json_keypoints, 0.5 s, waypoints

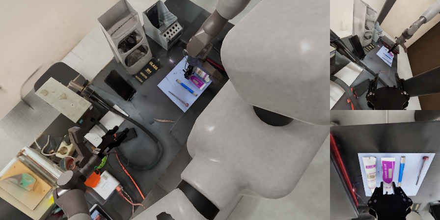R 304 -258 46, 5 0 -100, 1 100 0, 29. L 329 173 198, 9 -95 -31, -76 -27 60, 56. Camera 56 219 1112, 20 -23 -95, -76 -65 0
{"right": {"points": [298.2, -258.5, 165.8, 303.5, -282.7, 45.8, 304.1, -233.7, 46.0]}, "left": {"points": [317.4, 287.0, 234.5, 299.6, 163.1, 220.6, 357.5, 183.5, 175.1]}}

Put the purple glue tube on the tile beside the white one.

{"right": {"points": [295.4, -258.7, 145.8, 299.9, -290.7, 25.9, 300.1, -226.8, 25.9]}, "left": {"points": [317.2, 287.0, 234.7, 299.2, 163.0, 220.8, 357.8, 183.7, 174.9]}}
